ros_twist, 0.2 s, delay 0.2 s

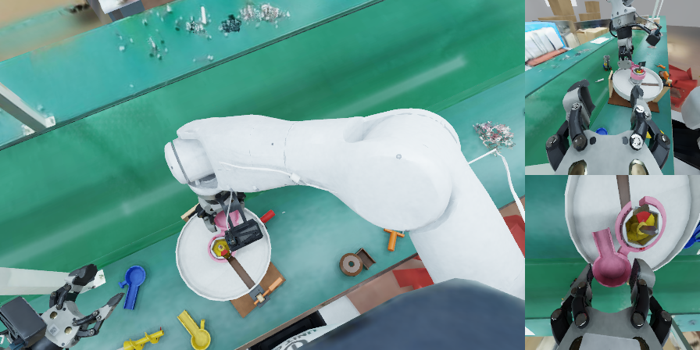R 383 16 191, -26 3 -96, 0 100 3, 67. L 346 270 286, 43 -90 -9, -90 -43 0, 67. Camera 216 4 910, 29 -14 -95, -44 -90 0

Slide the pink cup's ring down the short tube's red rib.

right_twist: {linear: {x: -0.001, y: 0.001, z: -0.027}, angular: {x: 0.00, y: 0.00, z: 0.00}}
right_gripper: {position: 0.026}
left_twist: {linear: {x: 0.000, y: 0.000, z: 0.000}, angular: {x: 0.00, y: 0.00, z: 0.00}}
left_gripper: {position: 0.067}
